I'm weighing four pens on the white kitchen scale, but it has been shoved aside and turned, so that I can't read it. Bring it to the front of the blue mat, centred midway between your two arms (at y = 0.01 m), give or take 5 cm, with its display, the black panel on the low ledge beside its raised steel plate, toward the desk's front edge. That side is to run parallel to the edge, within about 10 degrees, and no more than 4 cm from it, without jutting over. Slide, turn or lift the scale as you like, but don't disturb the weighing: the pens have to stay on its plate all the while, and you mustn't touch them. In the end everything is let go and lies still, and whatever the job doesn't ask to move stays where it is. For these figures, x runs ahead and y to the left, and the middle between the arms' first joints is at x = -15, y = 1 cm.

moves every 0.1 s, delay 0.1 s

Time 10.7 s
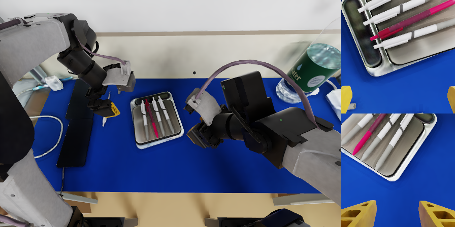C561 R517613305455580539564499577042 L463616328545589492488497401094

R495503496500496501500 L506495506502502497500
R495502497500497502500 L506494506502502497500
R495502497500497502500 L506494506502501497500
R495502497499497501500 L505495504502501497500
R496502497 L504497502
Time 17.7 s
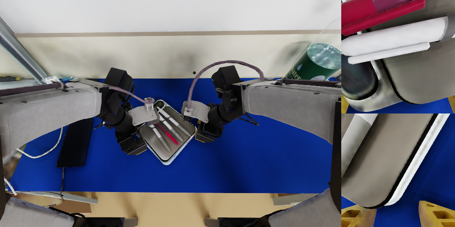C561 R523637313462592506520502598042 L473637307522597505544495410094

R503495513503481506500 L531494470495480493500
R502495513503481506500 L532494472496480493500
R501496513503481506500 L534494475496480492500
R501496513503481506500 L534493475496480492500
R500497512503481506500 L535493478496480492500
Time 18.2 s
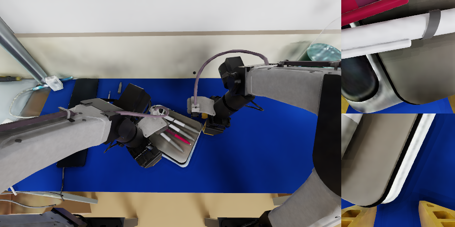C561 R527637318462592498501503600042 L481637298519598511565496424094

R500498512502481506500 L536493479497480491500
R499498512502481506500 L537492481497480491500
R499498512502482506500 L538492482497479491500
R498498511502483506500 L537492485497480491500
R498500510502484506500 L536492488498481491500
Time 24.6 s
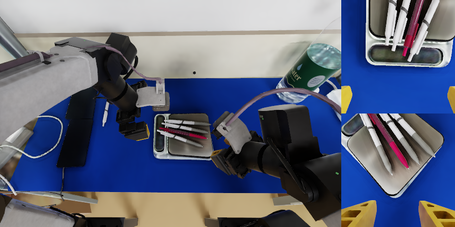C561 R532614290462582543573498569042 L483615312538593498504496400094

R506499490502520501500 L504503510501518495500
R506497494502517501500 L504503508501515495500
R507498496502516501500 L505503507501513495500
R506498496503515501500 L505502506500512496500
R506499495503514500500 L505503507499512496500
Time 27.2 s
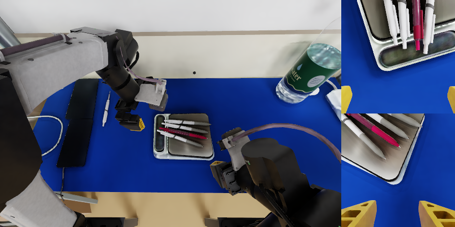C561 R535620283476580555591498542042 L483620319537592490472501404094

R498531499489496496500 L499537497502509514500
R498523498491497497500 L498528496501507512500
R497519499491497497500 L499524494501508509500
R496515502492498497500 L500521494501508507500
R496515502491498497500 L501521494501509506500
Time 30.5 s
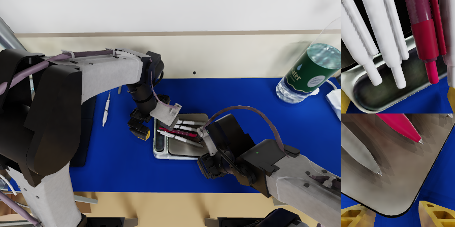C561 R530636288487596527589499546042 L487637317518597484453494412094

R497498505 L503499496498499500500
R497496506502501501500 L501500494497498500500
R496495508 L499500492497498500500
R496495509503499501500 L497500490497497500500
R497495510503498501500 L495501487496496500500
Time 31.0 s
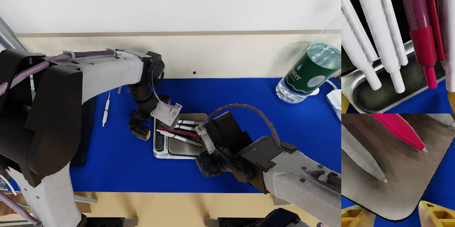C561 R529636288487596526589500546042 L487637316518597484453494412094

R497495511503496501500 L492500485496494500500
R497495512503494501500 L489500483496492500500
R497495514503491501500 L487499479495489500500
R497495516503489502500 L486499476494488500500
R497495517503486502500 L485498473493485500500
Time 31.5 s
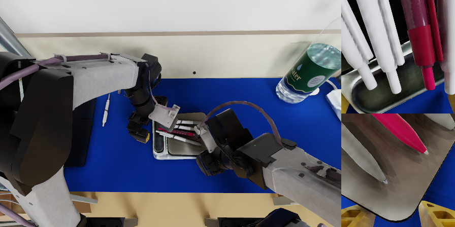C561 R529636290485596525585500553042 L485637315520597487460496409094

R497495518503484501500 L486498472494484500500
R496495518503482502500 L489498469493482499500
R495495518504480502500 L492497469493480499500
R493495518505479504500 L495497469494479498500
R492495518505478505500 L496497468494478498500
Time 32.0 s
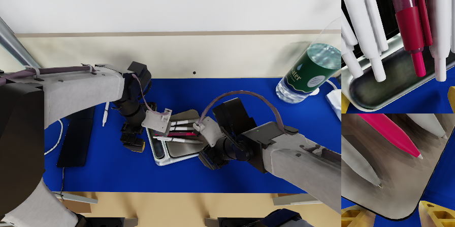C561 R530636294480596522574500568042 L480637308521597491479495402094

R490495518505477506500 L498496467493479497500
R489495517505476507500 L501495468493479497500
R487495515505476508500 L504495468494479496500
R486495514505476508500 L507495469495479496500
R485495512504476509500 L509494470495480496500
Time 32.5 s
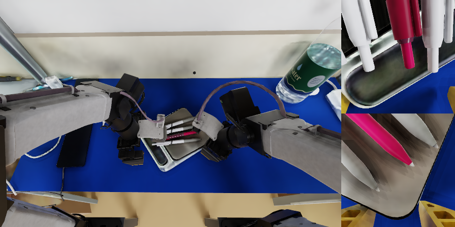C561 R529636300471594519554500584042 L477637299522597495506494400094

R484496512504476510500 L511494470495480495500
R483496511503477510500 L513494471495480495500
R482496509503476510500 L514494470495479494500
R482497507502476511500 L515494472496479494500
R482498506501476511500 L517494472496479493500
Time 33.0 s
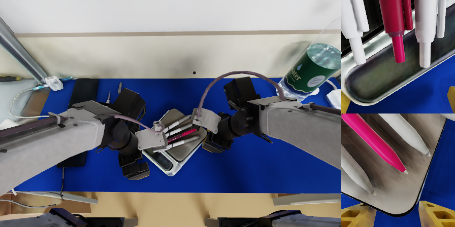C561 R528635305462592513531499595042 L478636289521598500532493405094

R481498505500477511500 L518494474496479493500
R480498503500477511500 L519494475496479493500
R479498501499477512500 L519494476496479494500
R479499499498477513500 L519494477497479494500
R478499498498477513500 L520494479497478494500
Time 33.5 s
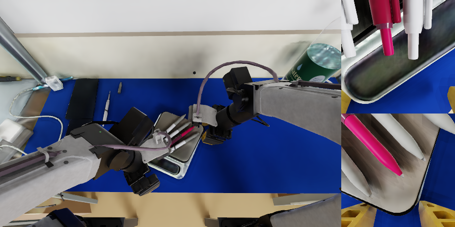C561 R525635310456590503505499600042 L481636281521598506554494416094

R477499497498477513500 L520494481497477494500
R477500495497478513500 L520494483498478494500
R477500494496479513500 L519494484498479494500
R478500493496481512500 L519494486498480494500
R479501492497483510500 L518494488498481494500
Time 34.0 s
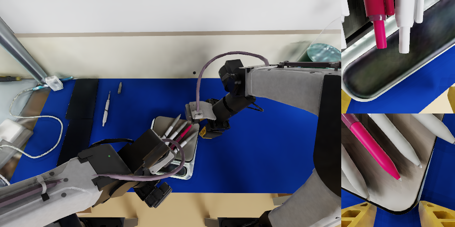C561 R522635313450586491480499598042 L486636274519597512572494431094

R480501491497485508500 L517494491498484494500
R481501490496486507500 L516494492498486494500
R482502490496488506500 L514494493499489495500
R484502489496490506500 L514494494499491495500
R485503488495493505500 L512494497499493495500
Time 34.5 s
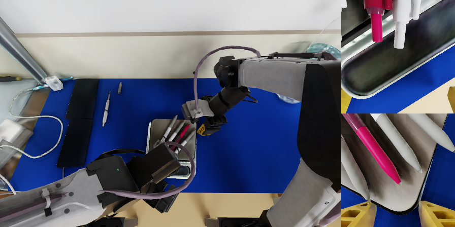C561 R520634314449585483465497594042 L490636271518597515583494444094

R486503488495495505500 L511494498499494495500
R491505490495496504500 L507495500499496496500
R496507491494497504500 L504496502499498497500
R501508494495498502500 L499497503499499498500
R505509496495499501500 L496497503500499499500
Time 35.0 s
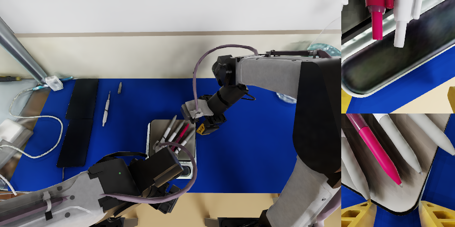C561 R519634315449584481460496592042 L490636270518597516585493448094

R507510497496500500500 L494497503500499500500
R506509496496500500500 L494497503
R507507496496500499500 L494496502
R508506498496500499500 L494496501
R509506500496500499500 L494496500
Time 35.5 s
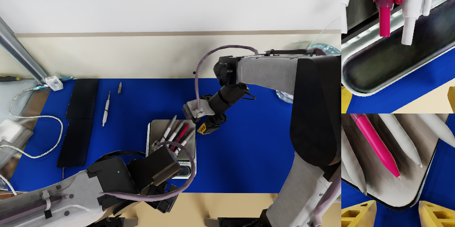C561 R520635316449584480459496591042 L489636270517597515586493449094

R510506500496500499500 L494496500
R508506498496500499500 L495496500
R506506496496500499500 L496496501
R504506495496500499500 L497496502
R503506494496500499500 L497496502
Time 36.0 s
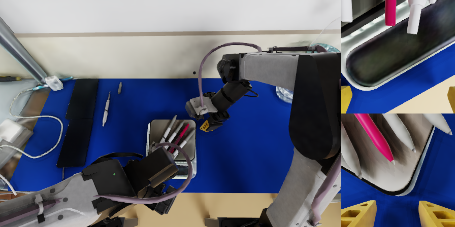C561 R522635318449584480459496591042 L488636269517597515586493449094

R503506493496500499500 L498496502
R503506493496501499500 L498496502
R503506493496501499500 L499497502
R502506494496501499500 L499498501
R502505494496501500500
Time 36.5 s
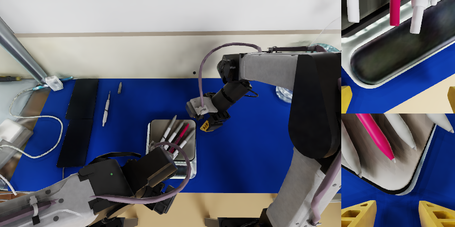C561 R523636318449583480459497591042 L488635270518597516586492449094

R501503495
R501501497
R500501497
R499501497
R499501497
R499500498
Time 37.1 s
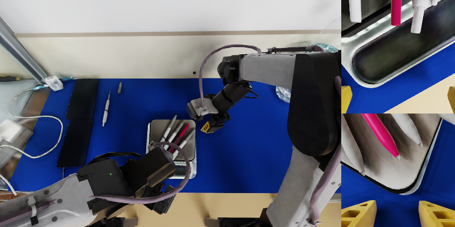C561 R523637317449583478460500592042 L488635270518597516586493449094

hold
hold
hold
R498500498500500500511 L501500503
R496500496500499500511 L502500505
R494499495501499500519 L504500508500499500500
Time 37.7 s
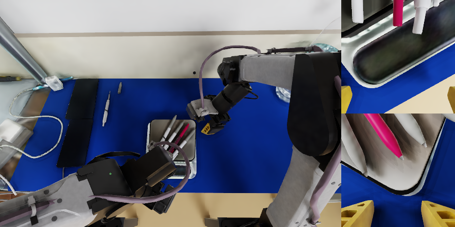C561 R523637316449583477460501592050 L487635270518597516586493450094

R492498495501499500513 L507500510
R491498493501499499506 L509500512
R491498493 L513497514501500498500
R492498490 L517493512501500497500
R494498489500498498500 L519493509501501496500
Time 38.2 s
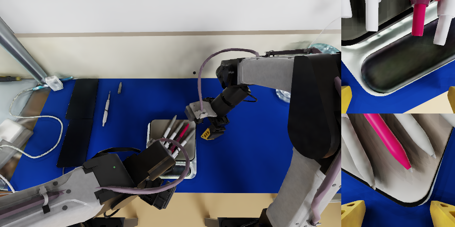C561 R522637313448582476460501592065 L487637272515598515587494451094

R496499489 L520493507501501495500
R497499488499498498500 L520493506501501495500
R497499485499498498500 L521493504501501495500
R498499483498498498500 L521493503501501496500
R499499482499497498500 L521494500501500496500
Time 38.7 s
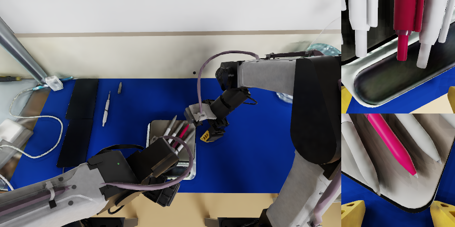C561 R521637312447582477461501592066 L489636273518597515587492451094

R501499482499497498500 L520494499501500497500
R502499481499497498500 L521493498501500496500
R502499482499497498500 L523493497501500496500
R502499483499497499500 L523492497501500495500
R502499484499497499500 L523492498501500495500
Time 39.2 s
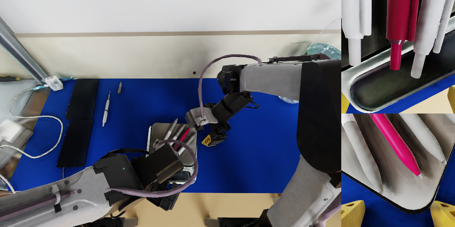C561 R522637308448582477461502592066 L490637271516598515587494451094

R502499486499497499500 L522492499501501494500
R502499487499497499500 L522492500501501494500
R501499493500497499500 L517492501501501495500
R501499498501497499500 L513493501501501496500
R501499498501497499500 L513493502501501496500
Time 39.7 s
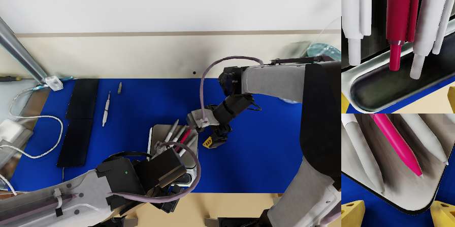C561 R523637307448582477461502592066 L491637270515598516587494451094

R501498501502497499500 L510493502501501496500
R501498504502497499500 L507493502501501497500
R501498507503497499500 L505494501
R501498509503498499500 L504495501501501498500
R502498512503498499500 L501496501
R502498515504498499500 L498497501
R501498514504498499500 L498497501
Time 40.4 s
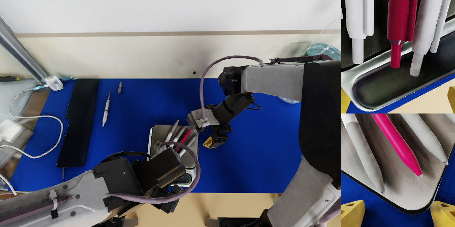C561 R523637307448582475461503592066 L491636270517597516587493451094

R502498513504498499500 L498499500
R502498511504498499500
R502498510504498499500
R502498510504499499500
R502498510504499499500
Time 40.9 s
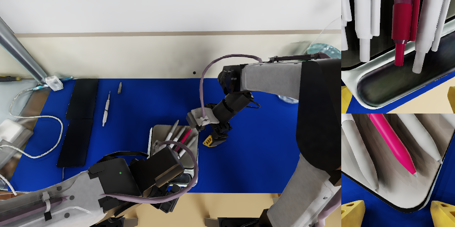C561 R523637308448582475460502591066 L491635270517597517587493451094

R501498508503499499500
R501499506
R500500503
hold
hold
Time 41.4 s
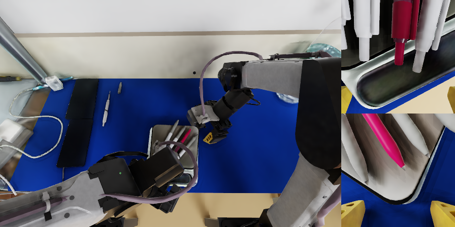C561 R523637311449583477459500591066 L491635270517597516587493451094

hold
R502497502 L496498499
R504494504 L493496498
R506482506 L491486497
R508473507 L490477496
R507462508502500500511 L493463498
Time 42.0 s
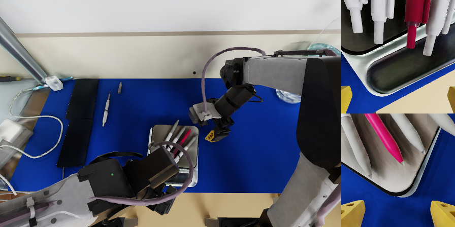C561 R525633311449583475459502591066 L487633269516598515587494451094

R506454509504499500511 L499452501502500496500
R505449508505499501520 L506444505504500494500
R505445509507500501515 L507443506504500494500
R504454508507500501509 L507453506503500495500
R502464506507500501500 L507462506503500496500
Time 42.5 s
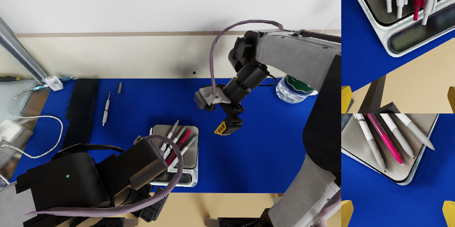C561 R527618313450582473459505591092 L482617266514598514587494451094

R501478503506500501500 L507476505502501497500
R501485501505500500500 L508484505502501496500
R501488500504500500500 L507489505502500497500
R501488500504500500500 L507490504502500497500
R500488500504500500500 L507490504502500497500
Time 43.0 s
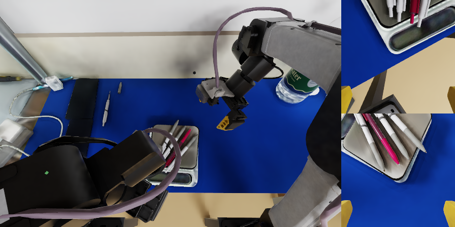C561 R527614314450582474459503591093 L482612266515598515587494451094

R500488500504500501500 L507490504502500497500
R500489500504500501500 L506492504
R500493500 L503495502
R500497500 L502498501
hold
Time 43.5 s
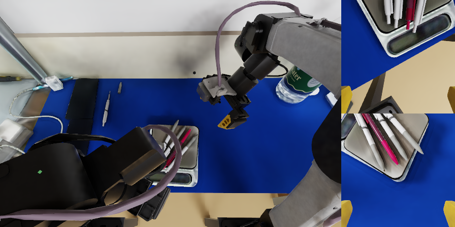C561 R528611314449583477459499591093 L483609267518597516587493451094

hold
hold
hold
hold
hold
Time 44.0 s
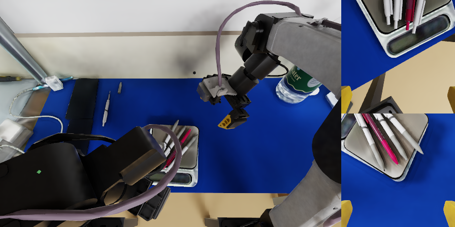C561 R528610314449583478459499591093 L483609267518597516587492451094

hold
hold
hold
hold
hold
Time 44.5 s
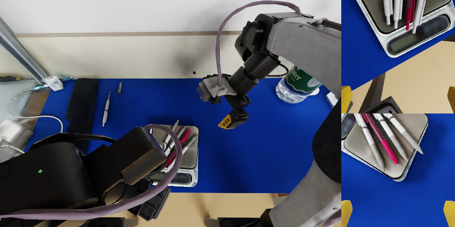C561 R528610314449583478459499591093 L483609267517597516587493451094

hold
hold
hold
hold
hold
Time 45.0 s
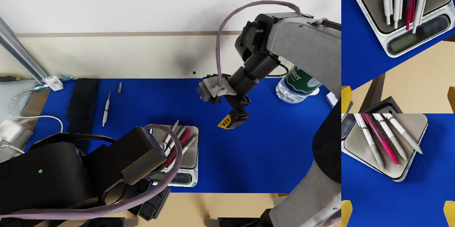C561 R528610314449583478459499591093 L483609267517597516587493451094

done
